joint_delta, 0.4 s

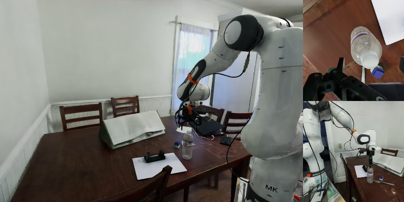R joints -34 7 -7 -133 2 140 21, 395 -338 199, 0 0 -100, 89 46 0, 88. Camera 89 553 589, 55 -81 -21, -82 -57 2

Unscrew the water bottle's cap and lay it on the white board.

R500500500500500500500456
